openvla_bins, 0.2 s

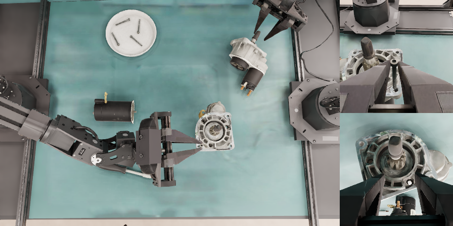R 275 -240 770, -37 55 75, 84 54 1, 31. L 59 72 563, 96 -1 28, 6 98 -17, 7. Camera 799, 2 -19 -98

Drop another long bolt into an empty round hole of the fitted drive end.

128 128 128 128 128 128 113 128 129 129 128 128 127 0
